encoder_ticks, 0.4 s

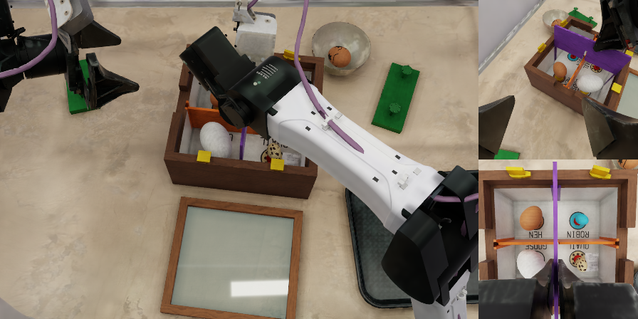R joints 45 118 111 -52 32 43, 401 -13 166, 66 -8 -75, -13 -99 -1, 5. L joints 3 101 83 -22 64 38, 441 186 235, 38 -88 -28, -92 -40 0, 90. Camera 0 2 855, 40 0 -92, -1 -100 0
2556,3396,3308,1454,2407,2537,5,2082,3199,2993,1796,2781,2478,90

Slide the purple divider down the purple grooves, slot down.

2556,3403,3308,1455,2411,2535,0,2082,3199,2993,1796,2781,2478,90
